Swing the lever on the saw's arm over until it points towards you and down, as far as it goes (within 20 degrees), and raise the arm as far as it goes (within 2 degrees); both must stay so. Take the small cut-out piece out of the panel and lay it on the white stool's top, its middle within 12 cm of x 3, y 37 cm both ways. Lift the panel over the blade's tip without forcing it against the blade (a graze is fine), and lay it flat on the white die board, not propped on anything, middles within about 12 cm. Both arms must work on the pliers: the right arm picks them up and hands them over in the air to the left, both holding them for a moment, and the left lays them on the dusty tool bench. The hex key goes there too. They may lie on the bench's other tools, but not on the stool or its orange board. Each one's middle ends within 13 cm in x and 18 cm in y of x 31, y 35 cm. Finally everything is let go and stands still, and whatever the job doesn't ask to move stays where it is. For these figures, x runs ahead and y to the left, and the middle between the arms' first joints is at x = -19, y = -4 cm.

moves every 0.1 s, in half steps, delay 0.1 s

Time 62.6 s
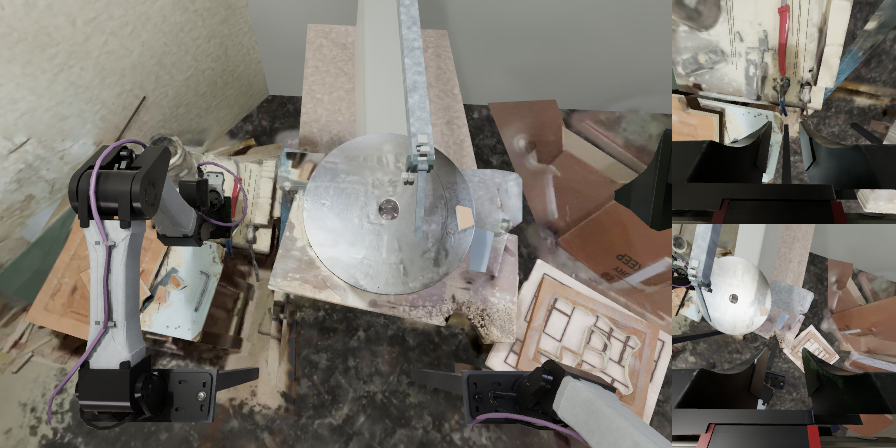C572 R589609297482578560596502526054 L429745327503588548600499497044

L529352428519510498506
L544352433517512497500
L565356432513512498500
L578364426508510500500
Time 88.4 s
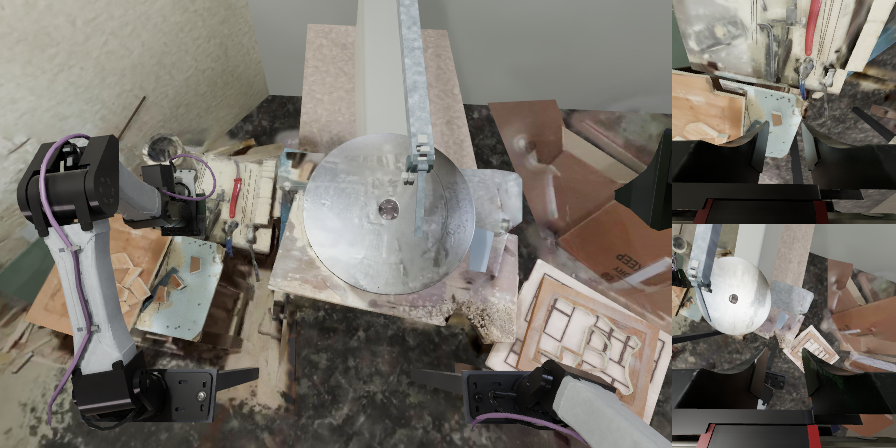C572 R589609298482578560596502526053 L413744330502594533600498502051

L500496508
hold
L501504496
L501504496
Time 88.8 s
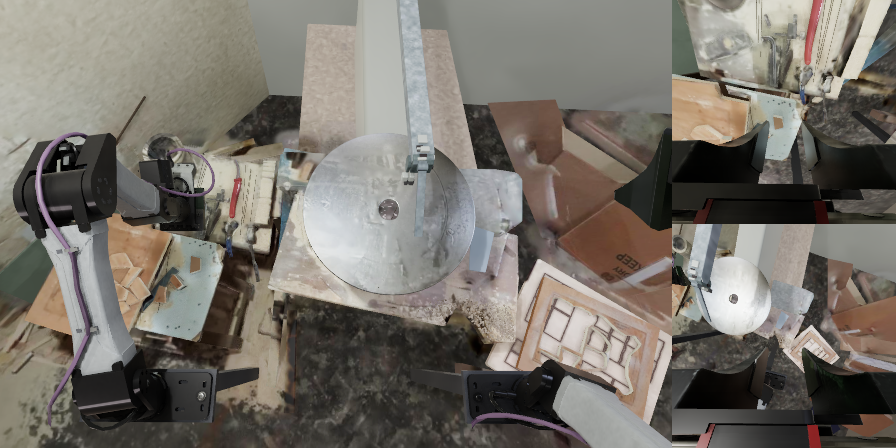C572 R589609298482578560596502526053 L413743332501594534600498502051

L501504496
L501504496
L501504496
L501504496
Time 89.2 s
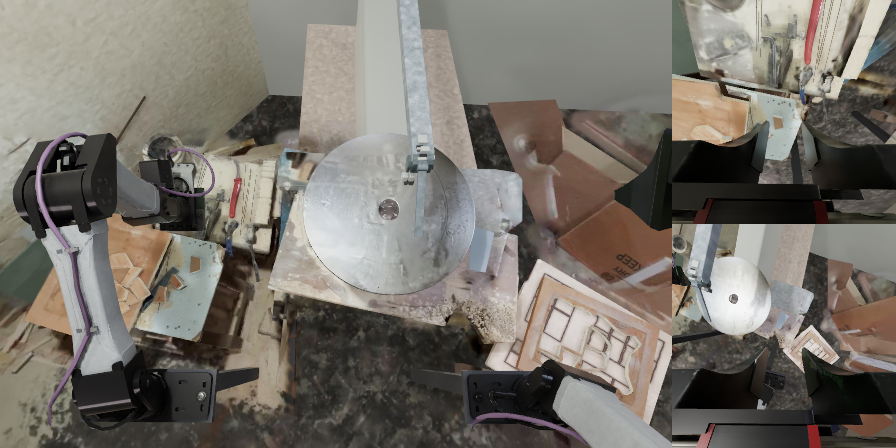C572 R589609298482578560596502526053 L413743332501594535600498502051

L501504496
L501504496
L501504496
L501504496
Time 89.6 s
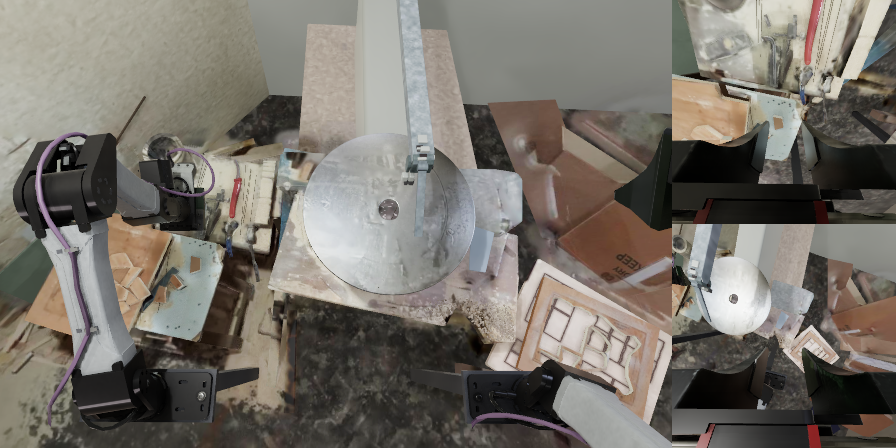C572 R589609298482578560596502526053 L413743332501594535600498502051

L501504496
L501504496
L501504496
L501504496
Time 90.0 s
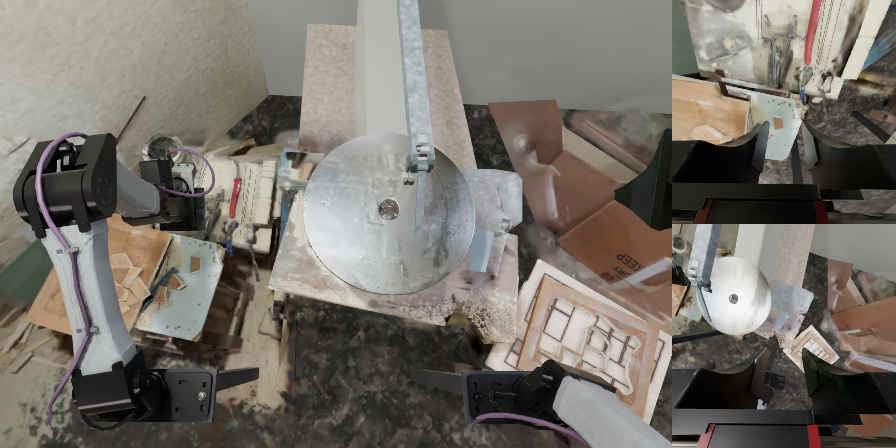C572 R589609298482578560596502526053 L413743332501594535600498502051

L501504496
L501502496
L501502496
L501502496
done
